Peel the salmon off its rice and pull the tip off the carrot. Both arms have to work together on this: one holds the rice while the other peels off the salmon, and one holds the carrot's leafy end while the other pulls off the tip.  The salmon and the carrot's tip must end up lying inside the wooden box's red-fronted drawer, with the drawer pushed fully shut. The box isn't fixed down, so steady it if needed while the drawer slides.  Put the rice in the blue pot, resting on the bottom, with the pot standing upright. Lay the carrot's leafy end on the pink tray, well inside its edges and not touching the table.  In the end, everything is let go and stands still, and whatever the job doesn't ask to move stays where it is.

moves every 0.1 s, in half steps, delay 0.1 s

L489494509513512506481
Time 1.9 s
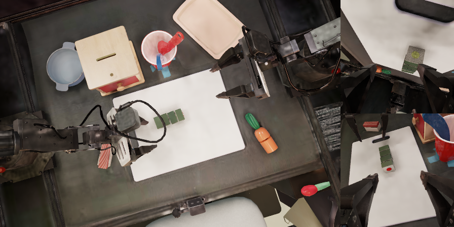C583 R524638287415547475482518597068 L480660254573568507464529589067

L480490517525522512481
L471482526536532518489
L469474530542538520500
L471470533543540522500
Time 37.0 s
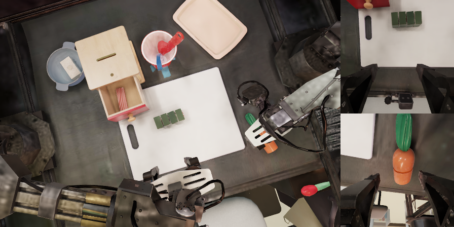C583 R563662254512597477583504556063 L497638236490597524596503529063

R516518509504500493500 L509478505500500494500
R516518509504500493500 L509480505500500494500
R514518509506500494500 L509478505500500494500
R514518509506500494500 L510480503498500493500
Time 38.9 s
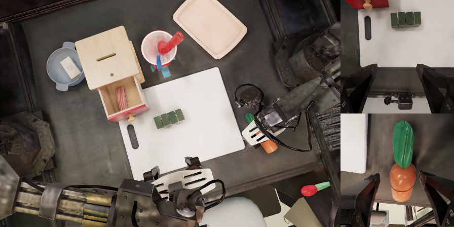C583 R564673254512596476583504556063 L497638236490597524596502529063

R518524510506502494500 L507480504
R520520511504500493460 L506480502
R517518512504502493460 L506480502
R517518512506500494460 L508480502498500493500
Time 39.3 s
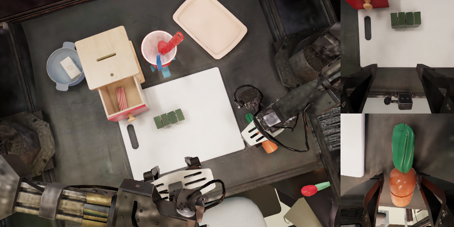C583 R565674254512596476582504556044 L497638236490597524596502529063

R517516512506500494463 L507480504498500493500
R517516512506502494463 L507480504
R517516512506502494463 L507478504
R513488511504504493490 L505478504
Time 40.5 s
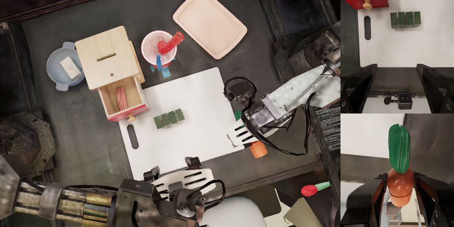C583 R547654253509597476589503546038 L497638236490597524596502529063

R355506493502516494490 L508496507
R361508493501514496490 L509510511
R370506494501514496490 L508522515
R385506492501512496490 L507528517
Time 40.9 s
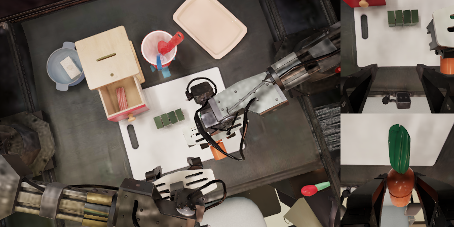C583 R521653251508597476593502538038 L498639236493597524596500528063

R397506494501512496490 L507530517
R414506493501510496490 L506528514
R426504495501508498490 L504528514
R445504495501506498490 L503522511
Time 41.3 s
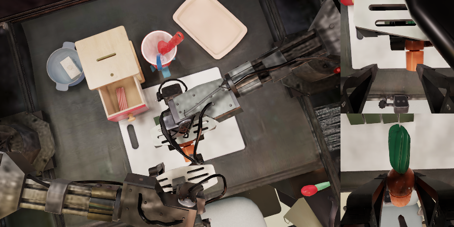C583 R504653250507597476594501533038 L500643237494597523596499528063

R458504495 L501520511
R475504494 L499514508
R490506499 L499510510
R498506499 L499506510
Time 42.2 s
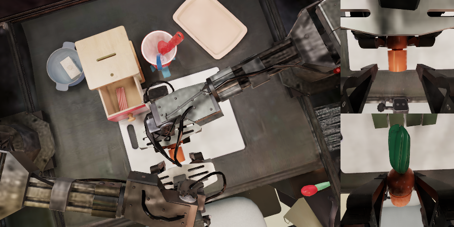C583 R497653249507597476595501532038 L500646238494597523596499528063

L499504508
L499504508
L499504508
L500504506
L499502504
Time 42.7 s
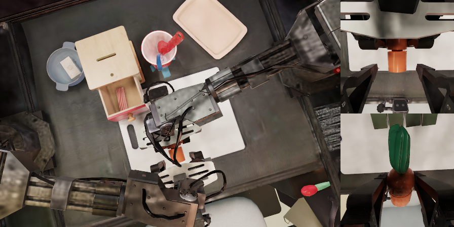C583 R497654249507597476595500531038 L500646239493597523596500529063

hold
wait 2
L499512502
L499524502
L499532504
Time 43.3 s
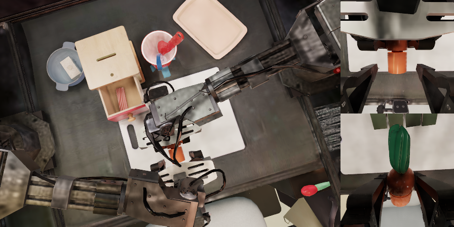C583 R497654249508597476595500531038 L500647239493597523596500529063

L499538504502502501500
L499532502
L499526502
L500516500
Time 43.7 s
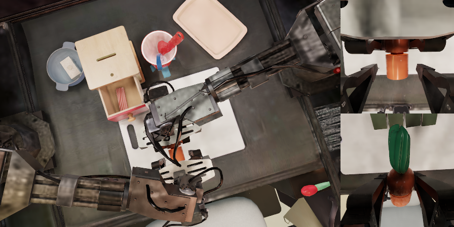C583 R497654249508597476595500531038 L500653239493597524596500527063

L498508499
L500504500500498500460
L500502500500498500460
L500502500500498500460
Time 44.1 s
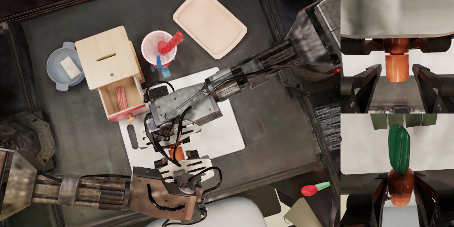C583 R497654249507597476595500531038 L500654239494597524596500527042

L500500500500498500467
L500500500500498500467
L498500499500498500467
R499500504 L502500492
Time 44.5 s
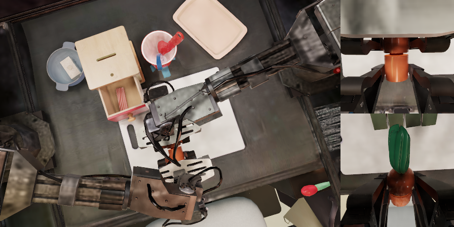C583 R497654249507597476595500530038 L500654239494597524596500527034

R498500508 L505500485
R497500510 L507502473
R496500511 L512500464
R495500515 L512500458
R494500519 L511500453
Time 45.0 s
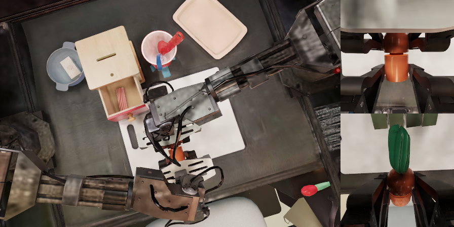C583 R497654249508597476595500532038 L500654239492597525595500530034

R493500521 L510500451
R491500522 L510500451496506499490
R495500515 L507496466
R503500503 L507492483
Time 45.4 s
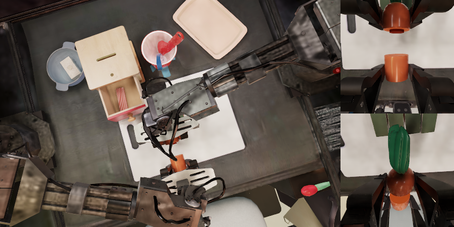C583 R495654252508597475595500530038 L501655233492597524596501528034

L507492492
L507492492
R504500501 L507492492
R504500501 L507492492
L507492492
R504500501 L507492492
R504500501 L507492492
L507492492
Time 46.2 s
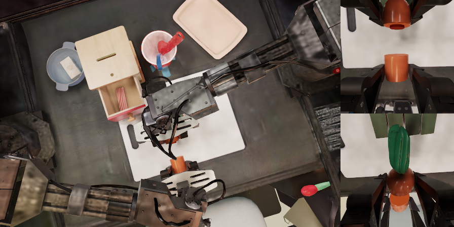C583 R495654252508597476595500530038 L501655233492597524596501528034

L506492494
L506492494
R501496498 L507492492
L506492494
L506492494
L507492492
R530496510 L494484494
R558496521 L482476492498498493490
R596494533 L459462495497498491490
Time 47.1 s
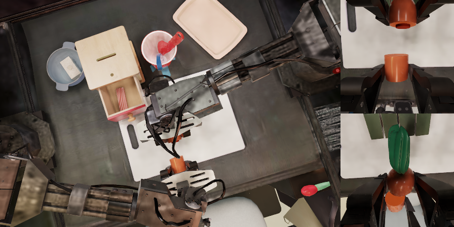C583 R499654253508597476595500530038 L500656233491597524596502528034

R619496541 L447446495495498488490
R633496545 L437442501494498487490
R636500546 L433446506494498487490
R638502547 L435452519494498486490
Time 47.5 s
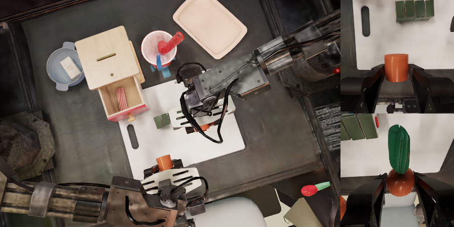C583 R519652261507597476595501530038 L491649234495597522596498529034

R638504549 L438458530494498487490
R625508555 L445468547494496487490
R613510560 L447474559494496487490
R594514568 L453482569494498487490
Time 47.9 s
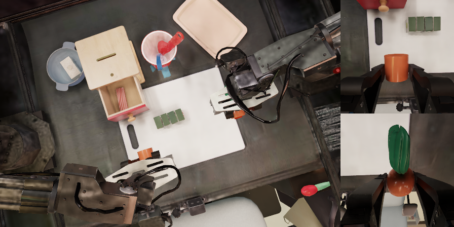C583 R542650270505597475595503531038 L480643240502598519595493530034

R577514575502502494490 L457488574495498490490
R555518583501504492490 L460492578495498490490
R541518587501502492490 L462494580495496490490
R520520595501504492490 L463496574495496490490
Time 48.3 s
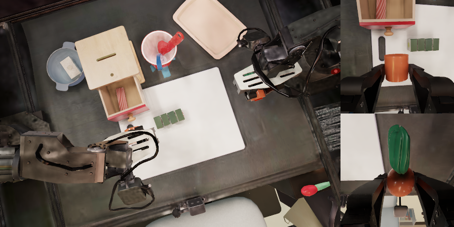C583 R554650283505597475595504532038 L472641254508598516594488531034

R507522597501502492490 L465498571495496490490
R483522604499504491490 L469498564494498492490
R469524608497504489490 L472498560494498492490
R448524616497504491490 L474502555496498492490
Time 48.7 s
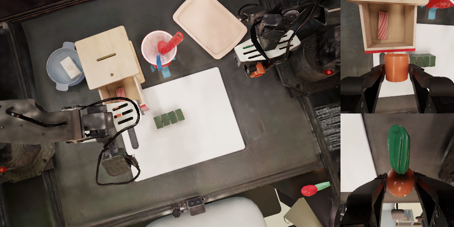C583 R554652301505597474595504532038 L466641267513598513593484533034

R432522621498504493490 L478506550496496492490
R428520618498504493490 L482514543496498494490
R432520613497502495490 L485518535
R439524598497502495490 L490522526
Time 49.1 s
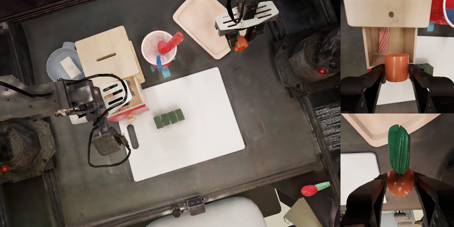C583 R543654321507596474595502531038 L462642276516598512592481534034

R442530588497502495490 L494524519
R448538565497502495490 L496522513
R452542550 L497524510
R462542532 L499520504
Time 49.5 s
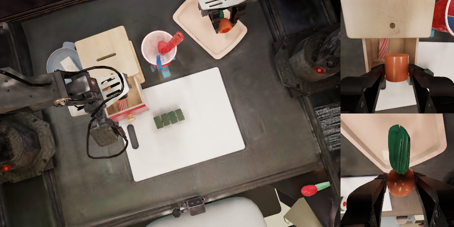C583 R534658334508596473595501531038 L461644280518598512592479534034

R470542522 L500514500
R479530512 L500510500
R489518507 L500510500
R494512504 L501510498
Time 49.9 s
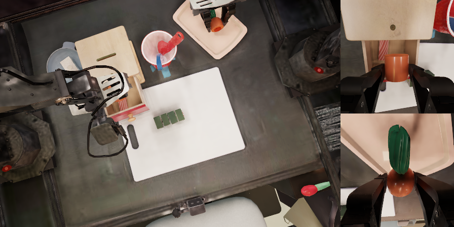C583 R529663337508596473595500531038 L460645281518598512592479534034

R496510505 L501510498
R496510505 L501510498
R496510505 L501510498
R496510505 L501508498
R496510505 L499510497
R497508501 L501506498
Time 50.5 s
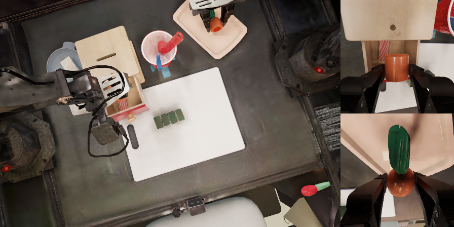C583 R529664338509596473595500531038 L460646281517598511592480534034

R497504501 L501506498
L501506498
L501504498
L501504498
L501504498
L501504498
L501504498
L500504500
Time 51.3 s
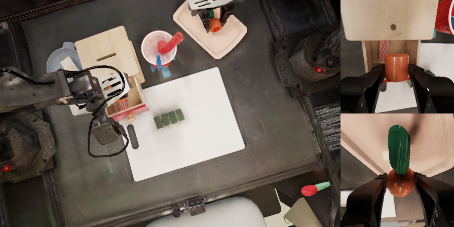C583 R529664338509596473595500531038 L460646280517598511592480534034

hold
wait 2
R501510498 L504520501
R501518498 L508538502
R503528499 L510552503
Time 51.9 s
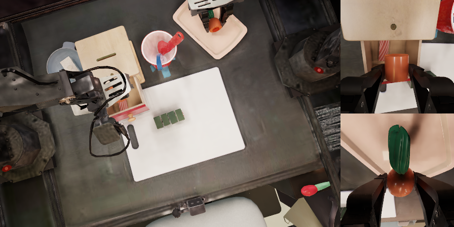C583 R528665338509596473595500530038 L461648280517598511592480534034

R504532495 L510558503
R509534492 L510560503
R509532492 L510558503
R509528492 L508548502
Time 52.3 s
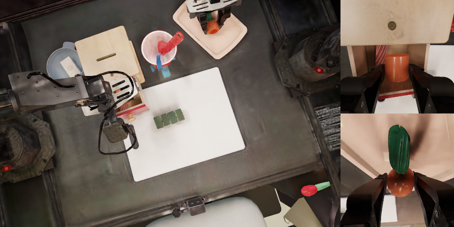C583 R528669338508596473595501530038 L463659281517598511592481534034

R509524492 L504538499
R509516492497498497517 L503520499500498500514
R511510491497498497517 L501508498500498500508
R509506492499498497515 L501502498500500500506
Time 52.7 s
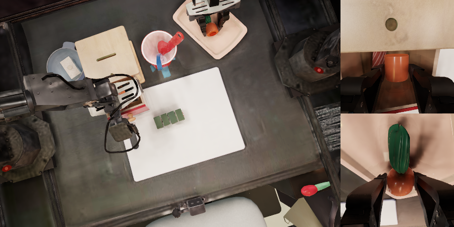C583 R527672338508596473595501530045 L463664281517598511592481534039

R508504494
R509504492
R509504492
R509504492
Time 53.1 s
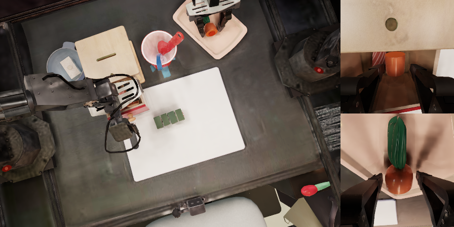C583 R527672338508596473595501530054 L463665281517598511592481534042

R509504492
R509504492
R509504492
R509504492
R506502494
R503500497
hold
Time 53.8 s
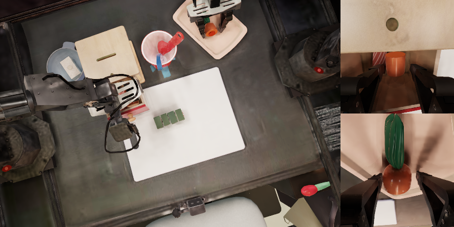C583 R528673338509596472595500530054 L463665281517598511592481534042

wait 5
R501480498 L496472499
R501458498 L492444498
R503430499 L492412498
R502412501 L496392499
R513410498501500504513 L506400481510500501500
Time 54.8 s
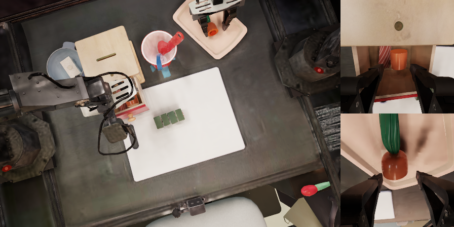C583 R530666336511595471595499531054 L461656280515598510592483535042

R527418494501502504513 L514416463517500507500
R533434494501502503508 L533452429530500518500
R538448493 L544476409538498525500
R531462495 L543522419546500532500
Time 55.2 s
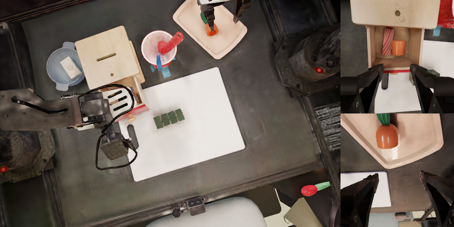C583 R534653334509596472595501532066 L463645272506597521592486536042

R526472498 L533554443550502535500
R516486501 L518578483548500534500
R510494503 L509586505545498531500
R503500503 L498568537531498521500
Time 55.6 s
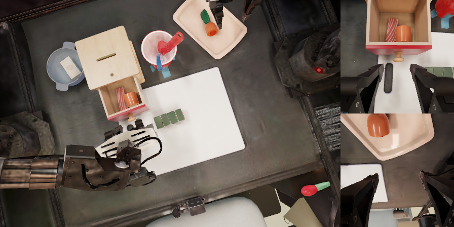C583 R538648333509596472595501533067 L466657261485587547594497535042

R501500504 L490548558519500512500
R501500504 L481522578509500505500
R500500506 L471510591
R502500507 L467500595
